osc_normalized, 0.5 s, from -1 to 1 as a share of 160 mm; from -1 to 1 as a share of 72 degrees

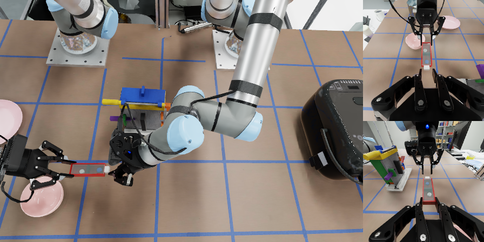R 619 -259 127, -1 82 -57, 100 0 -1, 37. L 619 -132 143, 0 -64 -77, -100 0 0, 33. Camera 826 17 823, -47 7 -88, 2 100 7

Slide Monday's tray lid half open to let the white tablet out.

[0.000, 0.000, 0.000, 0.000, 0.000, 0.000, 1.00, 0.002, -0.024, -0.031, 0.002, 0.001, -0.002, 1.00]
